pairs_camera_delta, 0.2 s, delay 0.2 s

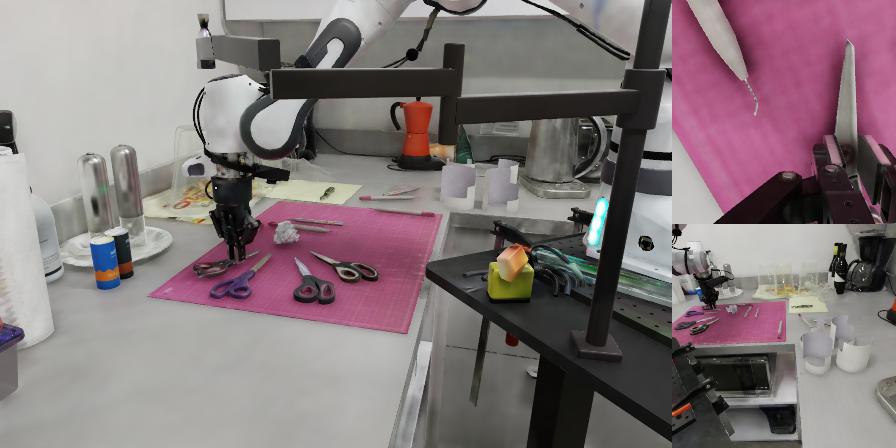R -197 63 1024, -1 95 32, 76 21 -61, 16. Camera 413, 0 -95 -33

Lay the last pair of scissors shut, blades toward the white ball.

position x=+0 y=+1 z=+2 rotation rx=+0.1 ry=+0.0 rz=-0.1 grip=-16
